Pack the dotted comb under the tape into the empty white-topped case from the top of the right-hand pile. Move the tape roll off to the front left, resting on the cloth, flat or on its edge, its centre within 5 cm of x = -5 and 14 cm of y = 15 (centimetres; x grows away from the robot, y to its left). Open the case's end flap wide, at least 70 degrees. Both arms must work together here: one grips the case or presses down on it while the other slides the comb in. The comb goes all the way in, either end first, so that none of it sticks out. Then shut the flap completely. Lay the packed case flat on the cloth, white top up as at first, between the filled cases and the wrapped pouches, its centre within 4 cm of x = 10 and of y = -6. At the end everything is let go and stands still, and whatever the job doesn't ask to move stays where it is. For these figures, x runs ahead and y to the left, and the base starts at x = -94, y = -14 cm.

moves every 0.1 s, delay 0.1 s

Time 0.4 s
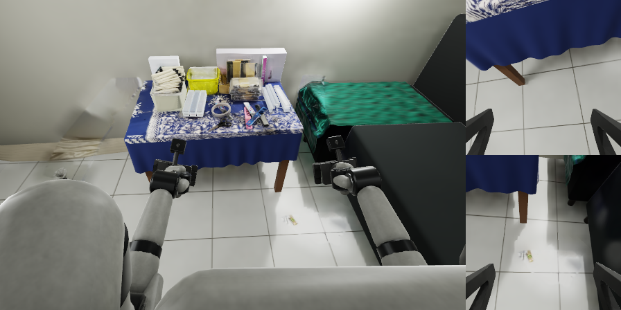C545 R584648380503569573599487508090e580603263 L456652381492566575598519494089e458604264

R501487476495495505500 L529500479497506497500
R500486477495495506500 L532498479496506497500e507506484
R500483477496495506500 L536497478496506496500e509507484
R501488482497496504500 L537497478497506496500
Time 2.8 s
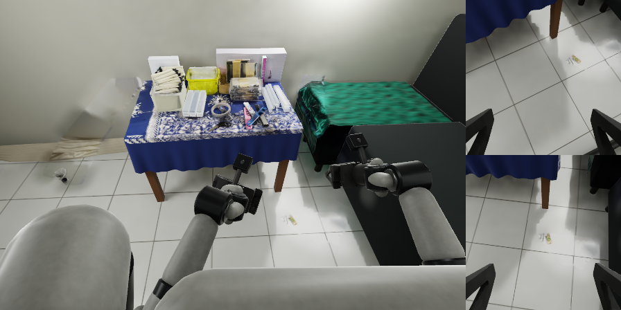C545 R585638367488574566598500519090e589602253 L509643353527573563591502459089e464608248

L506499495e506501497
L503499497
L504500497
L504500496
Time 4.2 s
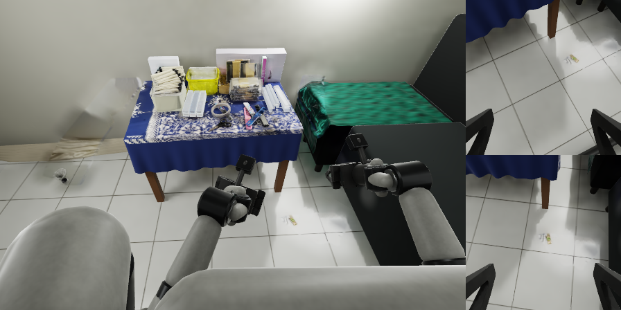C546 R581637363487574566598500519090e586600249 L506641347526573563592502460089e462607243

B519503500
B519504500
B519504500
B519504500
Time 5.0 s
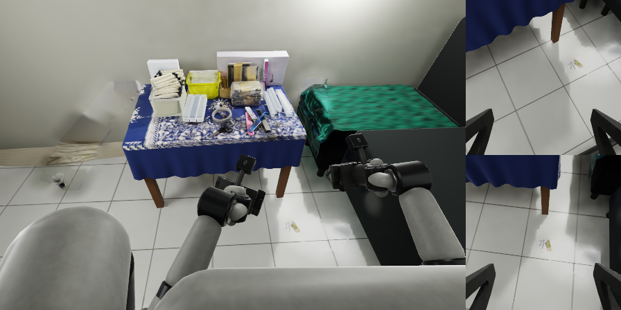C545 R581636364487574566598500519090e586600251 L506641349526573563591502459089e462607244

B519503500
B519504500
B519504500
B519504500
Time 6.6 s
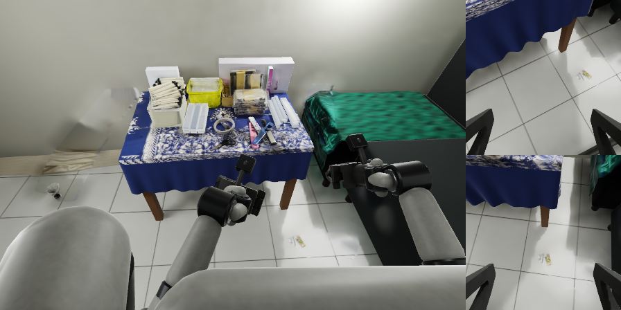C546 R584639365488574566598500518090e588603251 L509644350527573563591502459089e464610246

B519504500
B519504500
B519503500
B519503500
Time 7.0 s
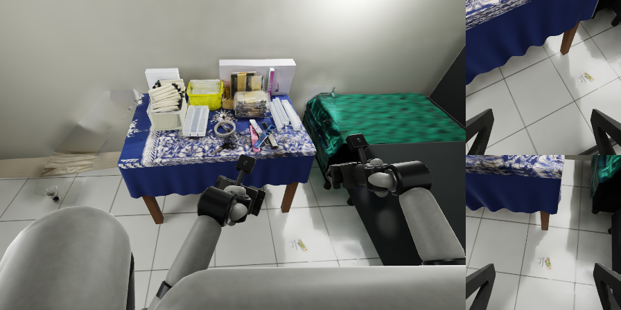C546 R582641365488574566598500518090e586605251 L507646351527573563591502458089e462612247

B519503500
B519504500
B518504500
B518504500
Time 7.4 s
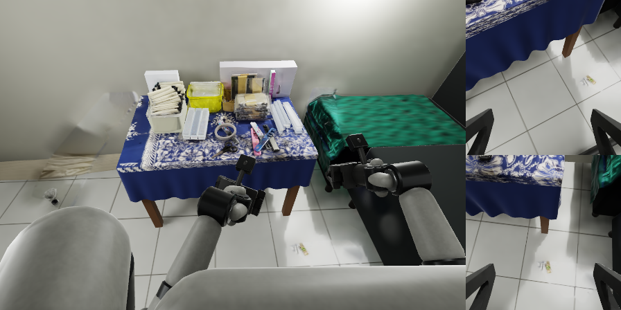C545 R584638366488574566598500518090e588602253 L508643352527573563591502459089e463609247

B519504500
B519504500
B519504500
B519504500
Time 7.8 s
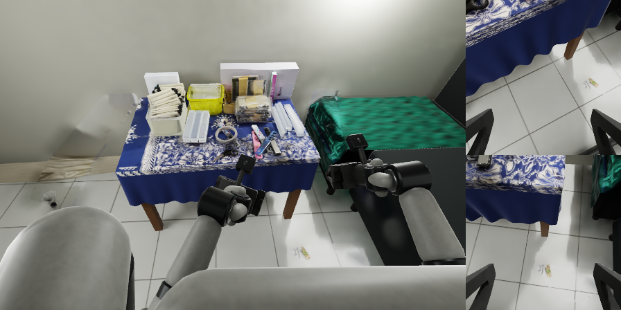C546 R585639364487574566598500519090e590602251 L510644349526573563591502460089e466609244

B519503500
B519503500
B519503500
B519504500
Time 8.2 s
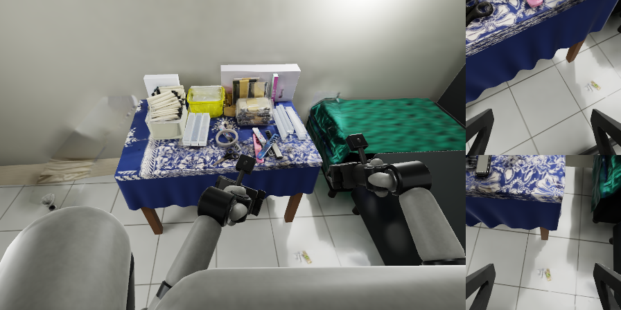C547 R582642365488574566598500518090e587605252 L507647351527573563591502459089e462612247

B519504500
B519504500
B519504500
B519504500
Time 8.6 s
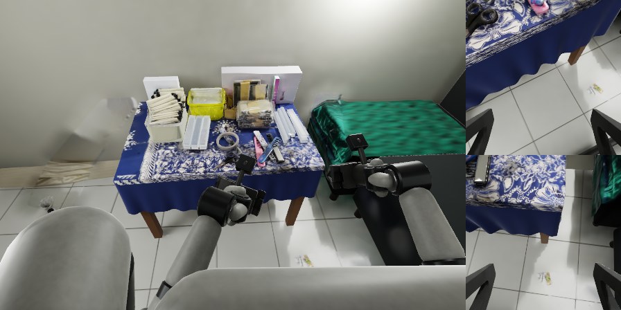C546 R583636369487574566598500519090e588599255 L508641353526573563591502460089e464606249

B519504500
B519504500
B519503500
B519503500
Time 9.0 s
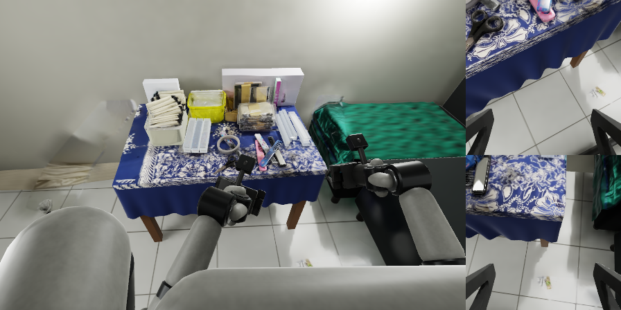C546 R584642369487574566598500519090e589606255 L509647353526573563591502460089e465613249

B519503500
B519504500
B519504500
B519504500
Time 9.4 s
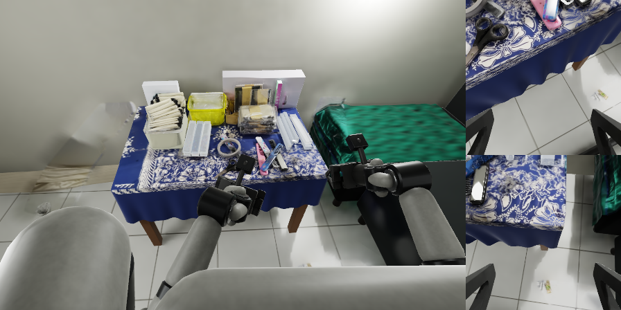C545 R580638368488574566598500518090e584602254 L505643354527573563591502458089e459609250

B519504500
B519504500
B519504500
B519504500
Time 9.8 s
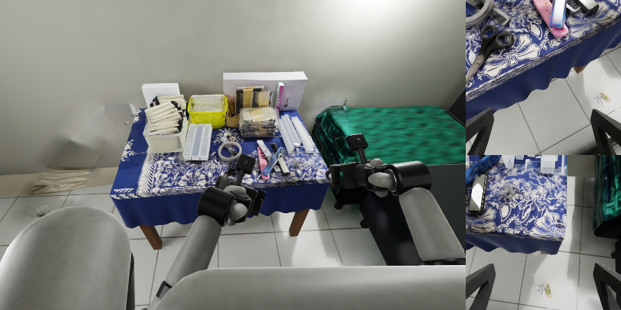C547 R582641364488574566598500518090e586605251 L507646350527573563591502459089e462612246

B519503500
B519503500
B519503500
B519504500
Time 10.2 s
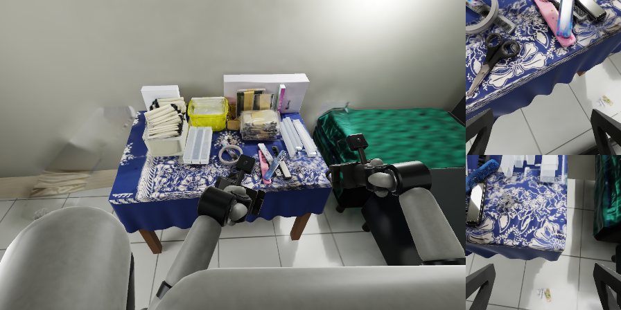C546 R584642366488574566598500519090e589605253 L509647351527573563591502459089e464612247

B519504500
B519504500
B519504500
B519504500
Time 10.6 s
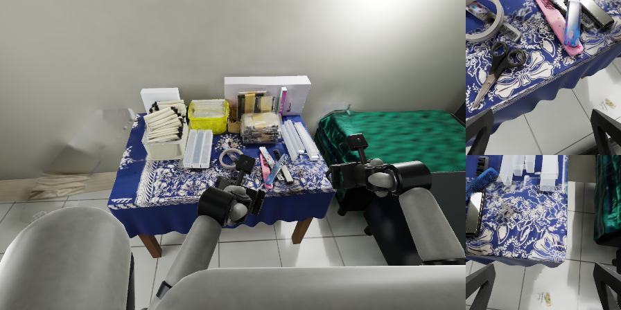C545 R582637369488574566598500518090e586600256 L507641355527573563591502458089e461607251

B519504500
B519503500
B519503500
B519503500
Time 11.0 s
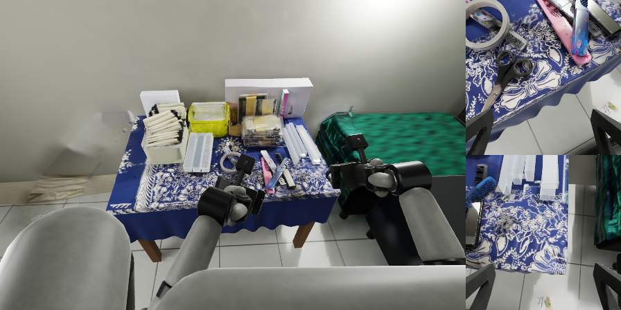C546 R583638365487574566598500519090e587602252 L508643350527573563591502459089e463609246

B519504500
B519504500
B519504500
B519504500
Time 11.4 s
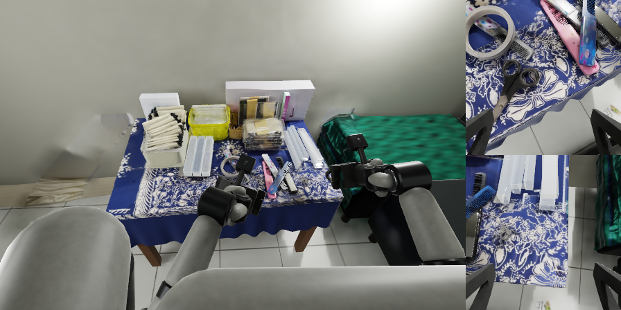C546 R584637369488574566598500518090e588601255 L509642354527573563591502458089e464608250

B519504500
B519504500
B519504500
B519503500
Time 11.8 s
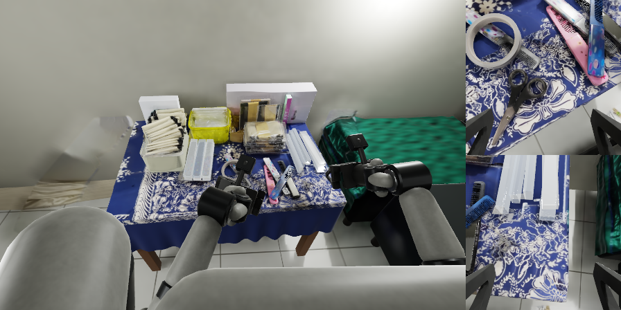C546 R583638366488574566598500518090e586602253 L507643352527573563591502458089e462609248

B518503500
B518503500
B518504500
B519504500
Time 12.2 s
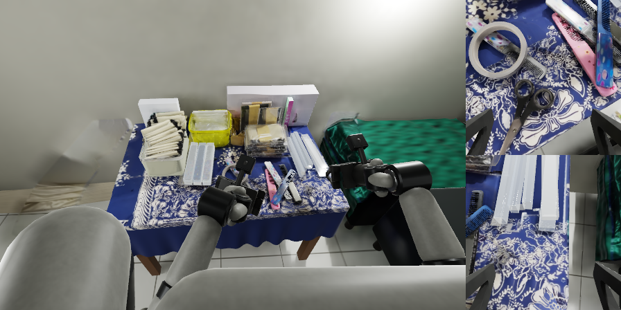C546 R583638368488574566598500518090e587602255 L508643353527573563591502459089e463609249

B519504500
B519504500
B519504500
B519504500
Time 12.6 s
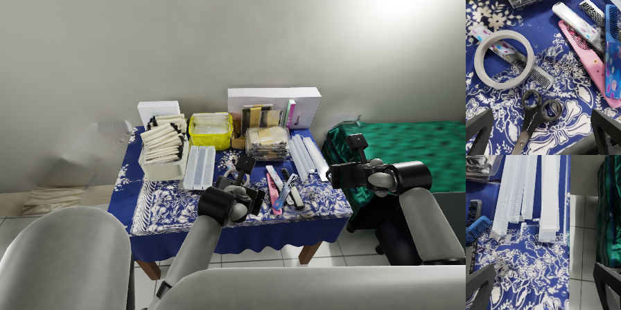C546 R582642371487574566598500519090e587606258 L507647356526573563591502459089e462613252

B519504500
B519503500
B519503500
B519503500
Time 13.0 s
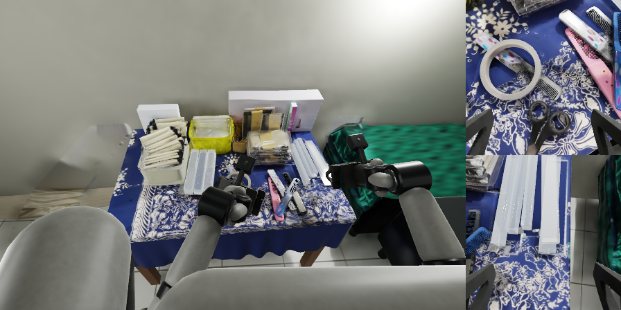C546 R583641366488574566598500518090e588605253 L508646352527573563591502459089e463612247

B519504500
B519504500
B519504500
B514503500
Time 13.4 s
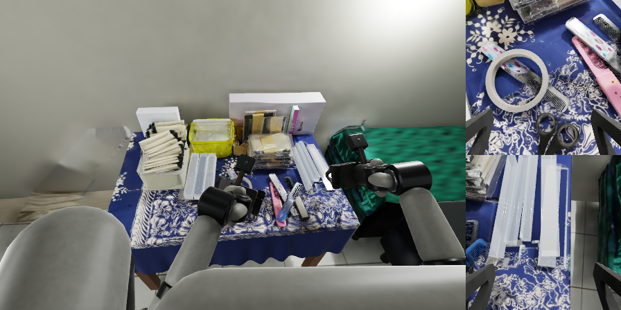C545 R586640372488574566598500518090e590604258 L511645357527573563591502459089e466611253

B509502500
B505501500
hold
hold
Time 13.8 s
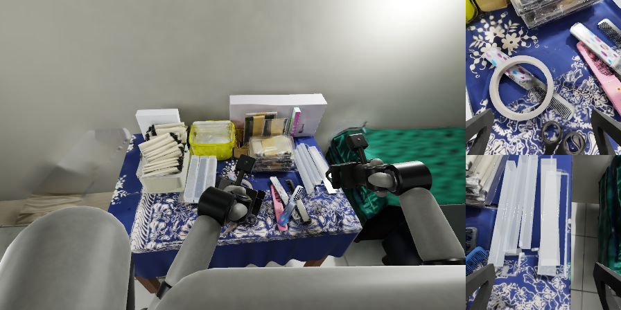C546 R586640366488574566598500519090e591603253 L511644352527573563591502459089e466610247

hold
hold
R501507503500500500484 L505505504499500499481
R502514505500500500484 L509510507498500498481
R501512503500500500492 L507507506499500498491
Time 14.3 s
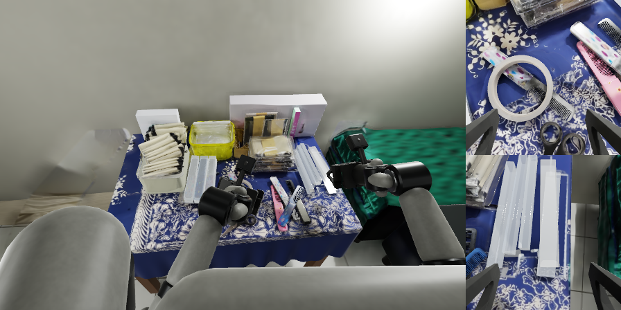C546 R586642367487574566598500518072e590603253 L512647352527575561591500459068e467610248

R500510503500500500482 L507503508500500498480
R500509505501500500482 L508504510501500498480
R501512505500500500491 L509505510501500497490
R500509503 L506502508
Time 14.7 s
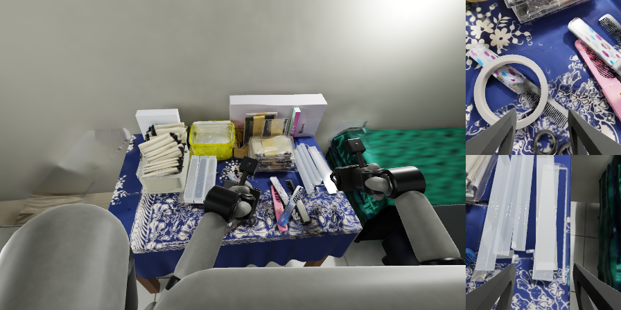C546 R587646368488574566598500518053e590603254 L515650354528575560591498459047e470611250

R499506504500500500486 L506501507500500498483
R499505504500500500485 L505501508500500498483
R499506504500500500492 L505502508501500498491
R499506504 L505503507
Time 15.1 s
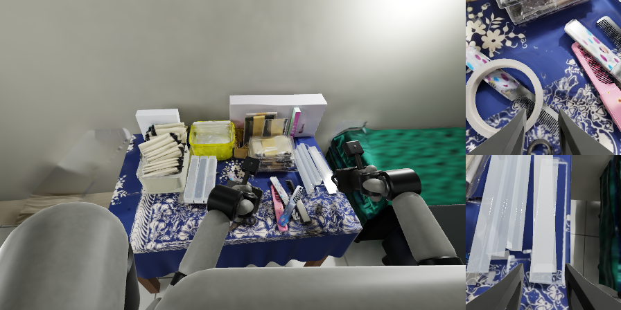C546 R588649369488575565598500518038e590603255 L516652355529575559591497459029e471611252

R499506503 L505502506501500498500
R498503502 L504499505
R498501502 L502497505
R498500502 L501497504
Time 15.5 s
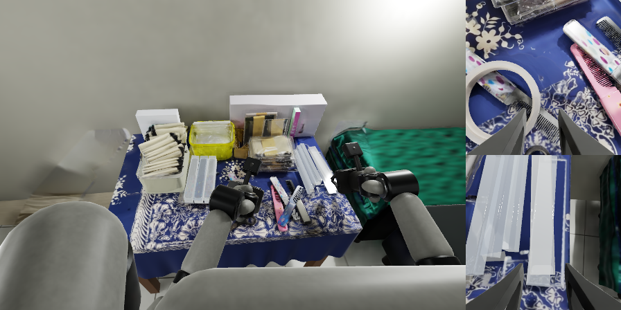C546 R588650369488575565598500518038e590603255 L517653356530575559591496459029e472611252

R498501501 L501497504
R498501501 L501497504
R498501501 L501498503
hold
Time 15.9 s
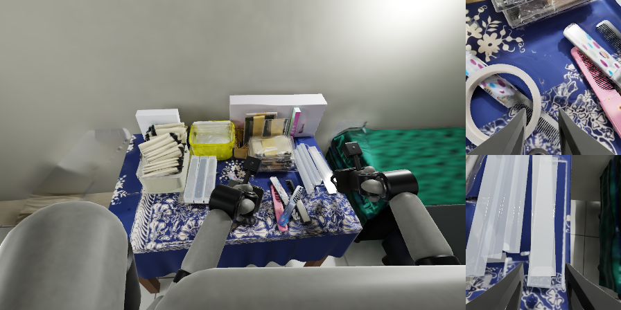C546 R587650369488575565598500518038e590603255 L517653357531574559591495459029e472610253

hold
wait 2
R499505506 L501506505500500501500
R498508512 L502511509501500502500
R498506510 L501509508
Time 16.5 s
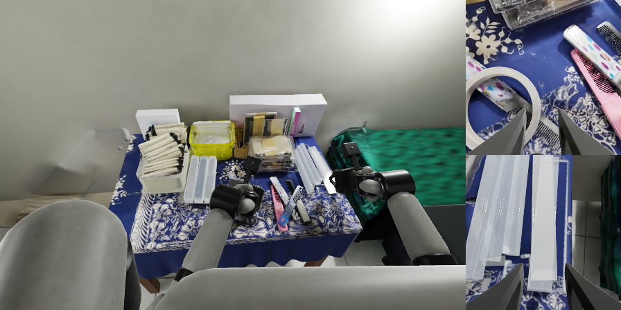C546 R587653371488575565598500518038e589603257 L518655358531574559591495459029e472610254

R499504508 L500507506
R500506506 L499507505
R499508504 L499507503
R499504504 L499505502
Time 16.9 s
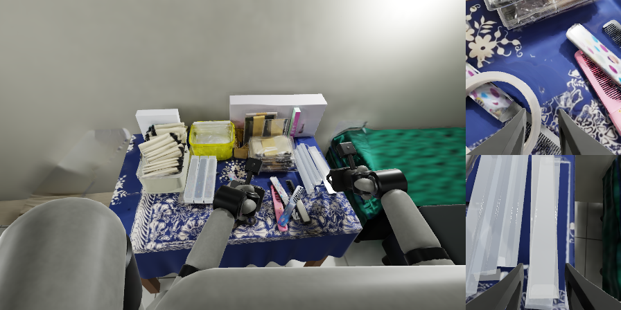C546 R587655374488575565598500518038e588603260 L519658360531574560591496459029e473610255

R499503503 L499505502
R500504503 L498506502
R500507501 L498507502
R500506501 L498506502
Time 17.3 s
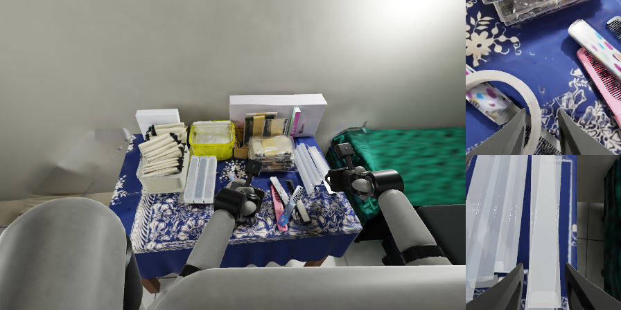C546 R587657375488575566598500518038e587603261 L519660360531574560591496459029e474610256

R499503501500500500494 L499503502501500502494
R499500501501500500494 L499501501501500502494
R500499501501500500488 L499501500500500501488
R500500500500501500488 L498501499500500501488
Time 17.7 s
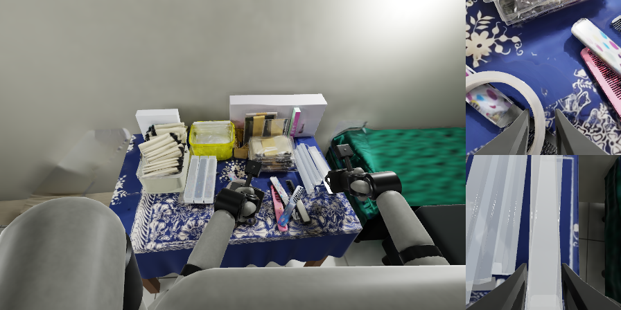C546 R586658376488574566598500518030e587603261 L519661361530574560591497459019e474610256

R501500499500501500488 L499501499500500501489
R501500499500501500488 L499500499500500501493
R502500499500500500494 L499501499500500501493
R502500500499500500494 L499501499500500501495
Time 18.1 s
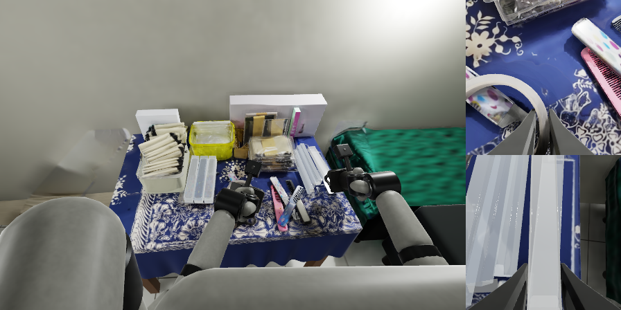C546 R586658376488574566598500518029e587603261 L519661361530574560591497459011e474610256

R502500500500500500494 L499500499500500501504
R501501499500500500504
hold
hold
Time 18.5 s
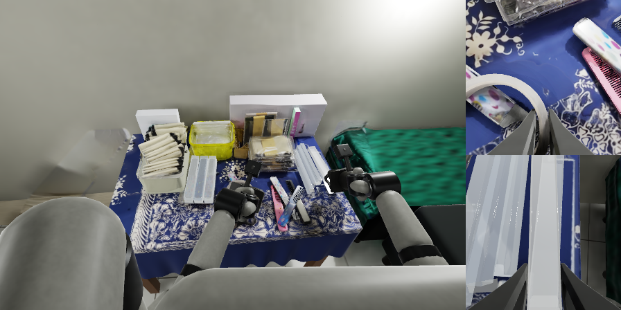C546 R586658376488574566598500518029e587603261 L518661361530574561591497459011e473610256

hold
R500490498 L500490497
R500480496 L500479493
R501474484500499500500 L496474485
R501478471500497500500 L491477477
R500487462499496500500 L485489470
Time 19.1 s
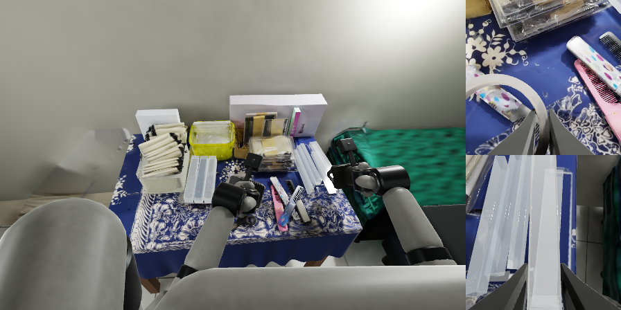C546 R586647371487572568598499520029e589603255 L517649358529572562591499459011e471610252

R498495459498496500500 L482498468
R498494460498496500500 L479504466
R497495475 L486505477
R494496480499497500500 L483504480
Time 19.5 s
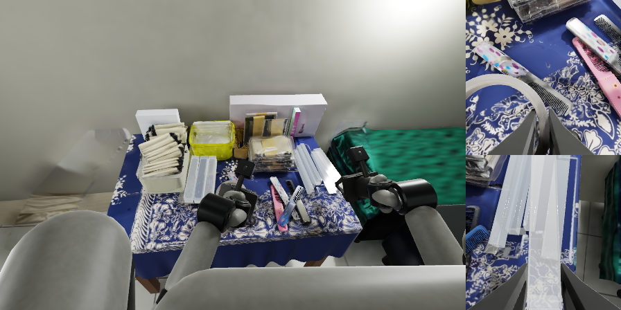C546 R585644357484574566597499525029e593603242 L510647347529573562591499459011e464610241

R490494476499496500500 L476503477
R487491473500494501500 L471505472
R483497478499491501500 L472509475496504501500
R478500485499488500500 L470508482495507502500
